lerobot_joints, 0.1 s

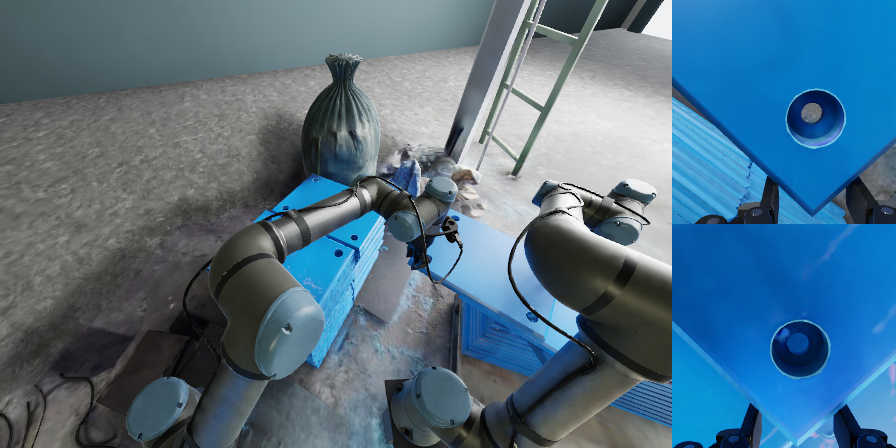R joints -133 -113 -86 -72 89 -139, 370 -836 487, -1 3 -100, 100 10 -1, 51. L joints -139 -127 -63 -81 91 35, 386 -339 495, -1 0 -100, -99 -11 1, 47. Camera -126 -62 1236, 68 -3 -73, -4 -100 1
{"right_j1.pos": -133.1, "right_j2.pos": -113.3, "right_j3.pos": -85.6, "right_j4.pos": -72.2, "right_j5.pos": 89.1, "right_j6.pos": -138.8, "right_grip.pos": 58, "left_j1.pos": -139.3, "left_j2.pos": -127.0, "left_j3.pos": -62.9, "left_j4.pos": -81.0, "left_j5.pos": 91.2, "left_j6.pos": 34.8, "left_grip.pos": 54}

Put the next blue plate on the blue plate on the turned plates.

{"right_j1.pos": -134.5, "right_j2.pos": -113.8, "right_j3.pos": -84.6, "right_j4.pos": -72.8, "right_j5.pos": 89.5, "right_j6.pos": -139.6, "right_grip.pos": 23, "left_j1.pos": -140.4, "left_j2.pos": -128.0, "left_j3.pos": -61.1, "left_j4.pos": -81.0, "left_j5.pos": 90.6, "left_j6.pos": 34.0, "left_grip.pos": 16}
